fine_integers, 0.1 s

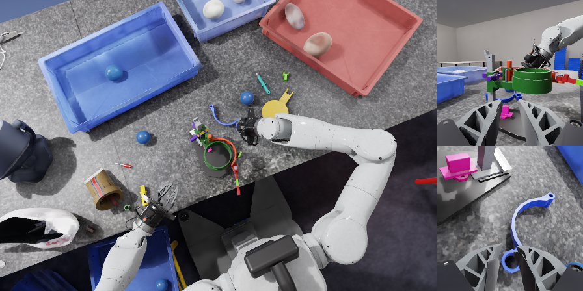R 499 -164 86, 48 34 -81, 85 -41 33, 20. L 361 187 161, 50 -87 5, -87 -50 -1, 17. Camera 191 77 1257, 22 -10 -97, -41 -91 0
49921,-16418,8553,-24453,-16958,-9684,1973,36063,18670,16146,15347,-8968,16163,1739

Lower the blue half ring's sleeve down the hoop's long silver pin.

50289,-16370,8482,-24602,-16924,-9598,1844,35989,18968,16012,15229,-8900,16215,1777
